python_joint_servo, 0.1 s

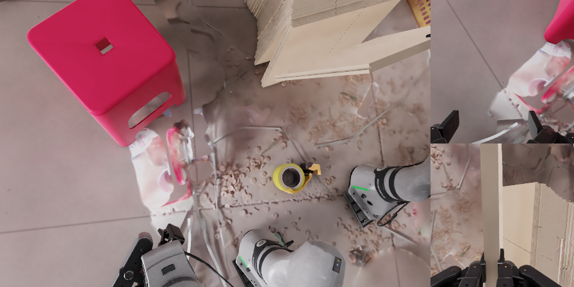R joints 68 -51 -29 -124 -37 90 -43, 394 -179 532, 31 -2 -95, 95 -8 31, 16. L joints 35 -48 12 -163 10 132 5, 257 528 313, 23 19 -96, 56 -83 -3, 89. Camera 403 399 921, 1 -19 -98, -45 -88 17
right.servo_j([1.194, -0.885, -0.514, -2.168, -0.639, 1.578, -0.751])
right.gripper.move(0.016)
left.servo_j([0.617, -0.829, 0.206, -2.838, 0.178, 2.307, 0.080])
left.gripper.move(0.089)

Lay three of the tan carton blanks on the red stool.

right.servo_j([1.248, -0.829, -0.381, -2.044, -0.625, 1.589, -0.693])
right.gripper.move(0.000)
left.servo_j([0.687, -0.715, 0.222, -2.790, 0.217, 2.343, 0.044])
